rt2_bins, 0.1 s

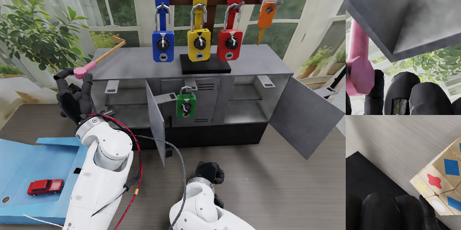R 439 -147 40, 15 -33 -93, -91 33 -26, 60, tips -54 -118 201, -38 -184 201, -16 -120 109, -5 -119 103, 9 -115 89. L 569 250 391, 82 -34 47, 33 94 11, 29, tips -34 152 179, -19 180 175, -9 140 101, 4 137 77, 16 137 66. Camera 78 -9 697, 73 0 -69, 0 -100 0

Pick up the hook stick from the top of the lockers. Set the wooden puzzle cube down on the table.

0 128 128 128 128 128 128 87 128 128 128 128 128 128 128 128 128 128 128 128 128 128 128 129 128 126 116 134 124 255 128 128 128 128 128 128 128 128 128 128 128 128 128 128 128
